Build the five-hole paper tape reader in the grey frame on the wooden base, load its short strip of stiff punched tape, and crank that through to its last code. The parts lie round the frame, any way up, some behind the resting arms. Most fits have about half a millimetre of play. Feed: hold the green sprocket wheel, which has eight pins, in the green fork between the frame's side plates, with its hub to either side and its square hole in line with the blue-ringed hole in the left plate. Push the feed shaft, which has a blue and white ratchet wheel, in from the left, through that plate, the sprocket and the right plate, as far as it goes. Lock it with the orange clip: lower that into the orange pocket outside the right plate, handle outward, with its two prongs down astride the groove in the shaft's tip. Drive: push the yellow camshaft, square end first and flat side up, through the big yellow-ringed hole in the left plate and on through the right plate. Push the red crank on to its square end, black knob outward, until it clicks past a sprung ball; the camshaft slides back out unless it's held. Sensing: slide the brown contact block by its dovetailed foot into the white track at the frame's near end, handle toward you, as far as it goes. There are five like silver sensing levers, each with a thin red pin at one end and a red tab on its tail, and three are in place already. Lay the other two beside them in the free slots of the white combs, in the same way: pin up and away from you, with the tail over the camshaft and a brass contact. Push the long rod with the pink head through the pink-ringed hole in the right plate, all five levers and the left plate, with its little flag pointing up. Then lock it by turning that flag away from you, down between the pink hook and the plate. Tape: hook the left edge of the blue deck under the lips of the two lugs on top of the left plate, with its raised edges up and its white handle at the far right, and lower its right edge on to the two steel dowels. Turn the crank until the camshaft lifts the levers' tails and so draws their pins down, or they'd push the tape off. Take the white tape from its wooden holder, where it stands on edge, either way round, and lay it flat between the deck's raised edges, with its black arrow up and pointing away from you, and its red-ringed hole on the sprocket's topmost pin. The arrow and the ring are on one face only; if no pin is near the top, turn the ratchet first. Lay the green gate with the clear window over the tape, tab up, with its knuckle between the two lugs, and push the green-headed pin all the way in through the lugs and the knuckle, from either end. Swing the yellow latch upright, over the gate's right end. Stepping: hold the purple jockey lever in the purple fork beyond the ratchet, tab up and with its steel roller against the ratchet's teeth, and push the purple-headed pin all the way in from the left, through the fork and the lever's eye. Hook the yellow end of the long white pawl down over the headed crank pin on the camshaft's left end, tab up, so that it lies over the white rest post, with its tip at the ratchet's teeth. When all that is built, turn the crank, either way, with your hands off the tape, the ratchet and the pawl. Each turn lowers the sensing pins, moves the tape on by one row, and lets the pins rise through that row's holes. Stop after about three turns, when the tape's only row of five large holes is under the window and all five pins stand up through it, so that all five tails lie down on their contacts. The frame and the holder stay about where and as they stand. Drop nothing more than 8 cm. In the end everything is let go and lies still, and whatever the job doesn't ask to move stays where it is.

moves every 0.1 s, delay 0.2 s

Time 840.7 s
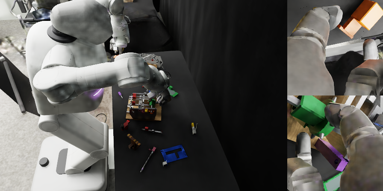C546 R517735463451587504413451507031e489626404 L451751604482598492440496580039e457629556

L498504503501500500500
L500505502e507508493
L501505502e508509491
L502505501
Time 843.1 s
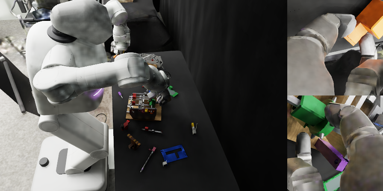C546 R517735463451587504413451507031e489625403 L451758607481598493441494580012e462639549

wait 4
R500477500505499501513 L504484492494499499491
R499455500509498501513 L509469483489499499491
R502464500508499500507 L511477487491500498491
R501481501506499500500 L508492491494499499491
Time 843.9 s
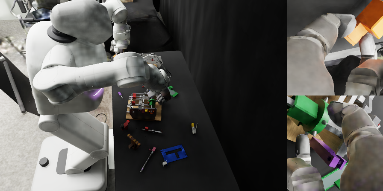C546 R517725463450586509414449502042e489622400 L452752603482597484440501580012e463635549

R500486501505499500500 L505496492494499500491e504497496
R500486501505499500500 L505496492494500499491e504497495
R499486500506499500500 L505496492495500499491
R499486500506499500500 L505496491495499499491
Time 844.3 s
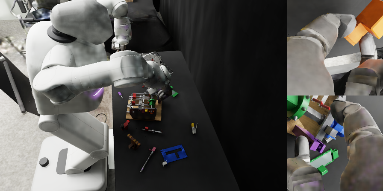C546 R517718463449585516414449497043e487616393 L455749599483595475439510579012e464628549

R501489501504499500500 L504497493496499499491
R500489501504499500500 L504497493495499499491
R499487501506499500500 L505496490493499499491e503497496
R500486501507499500500 L506495489493500499491e504497495
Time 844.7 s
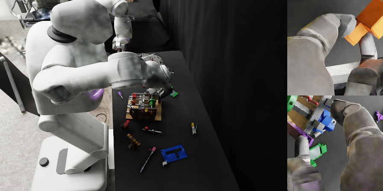C546 R516713464449583521414449491043e486614389 L457748596485593467438517576012e464626548

R500486501507498499500 L507495489493500499491
R499486501507498499500 L506495490493499499491
R500492500504500500500 L503497494496499499491
R500493500504500500500 L503497494496499499491
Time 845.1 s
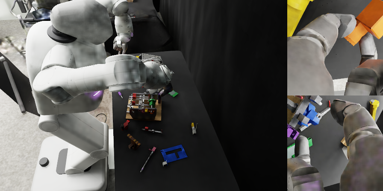C546 R516707464449581529414451484043e485613384 L459746591487589457437526573012e464625548

R499490501506499499500 L505496490493499499491e503500496
R500489501507499498500 L506495489493499499491e504500494
R500489501507499499500 L507496489493499499491
R500488501507499499500 L506495489493498498491
